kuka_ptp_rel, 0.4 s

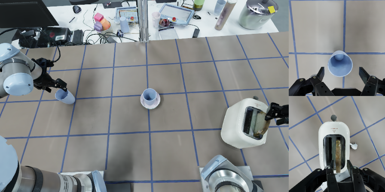R joints 43 -119 125 -98 -90 -18, 297 -493 252, 0 -2 -100, -48 -88 2, 38. L joints -63 -104 -106 -60 89 28, 542 502 140, 0 0 -100, 1 -100 0, 88. Camera 180 -6 799, 42 3 -91, -4 -100 -5

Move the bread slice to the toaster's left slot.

R: PTP_REL {A1 -0.04, A2 0.42, A3 1.54, A4 -1.97, A5 0.00, A6 -0.03}
R: GRIP(37.7)
L: GRIP(87.5)
